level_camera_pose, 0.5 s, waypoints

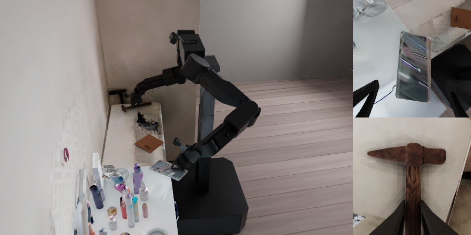R -333 1275 2016, -41 91 -5, -41 -13 90, 22. L 6 1052 1148, -59 74 32, 47 -1 88, 99. Base. Camera 1292, 0 56 83, 100 0 0
R417819754459591495459487590022 L501763537441574532547499588099 B500500500

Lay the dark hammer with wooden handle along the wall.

R418817754463593497459487590000
